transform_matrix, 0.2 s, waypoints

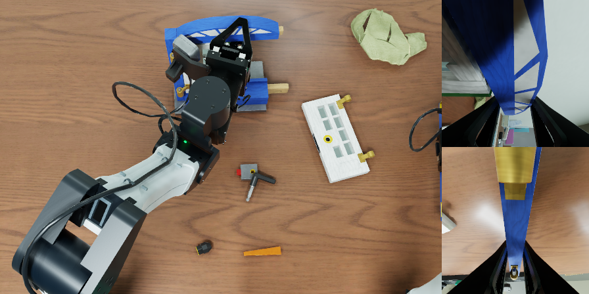R 300 -400 66, -10 -2 -100, -11 -99 3, 20. L 473 4 251, 96 -29 1, -1 0 100, 43. Camera 34 36 901, 34 0 -94, 0 -100 0
right matrix: 0.989 -0.114 -0.097 0.300 -0.116 -0.993 -0.017 -0.400 -0.094 0.029 -0.995 0.066; gripper: 0.020
left matrix: 0.287 -0.008 0.958 0.473 0.958 0.002 -0.287 0.004 0.001 1.000 0.008 0.251; gripper: 0.043

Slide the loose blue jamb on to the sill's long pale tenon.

right matrix: 0.990 -0.090 0.106 0.316 -0.079 -0.991 -0.103 -0.374 0.115 0.094 -0.989 0.120; gripper: 0.000
left matrix: 0.287 -0.008 0.958 0.473 0.958 0.003 -0.287 0.004 -0.001 1.000 0.009 0.251; gripper: 0.000
